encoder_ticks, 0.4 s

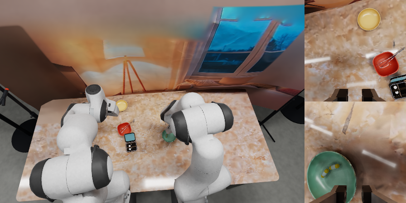R joints 14 17 -7 -152 49 157 -18, 364 -182 47, -12 24 -96, 39 -88 -27, 19. L joints 11 -14 -6 -152 6 140 55, 411 275 241, 3 9 -100, -15 -98 -9, 16. Camera -99 -12 1235, 51 -1 -86, -5 -100 -2
2210,2239,1973,313,2601,3835,1847,19,2177,1891,1982,314,2113,3645,2675,16

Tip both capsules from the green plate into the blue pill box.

2209,2239,1975,313,2602,3835,1846,19,2187,1795,2021,285,2079,3572,2712,18
